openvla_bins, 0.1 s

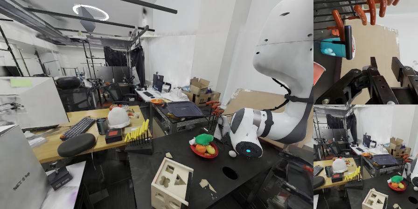R 505 114 629, 54 -13 83, 13 -96 -24, 27. Camera 564, 1 -94 -35

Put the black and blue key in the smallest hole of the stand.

128 128 128 128 128 128 77
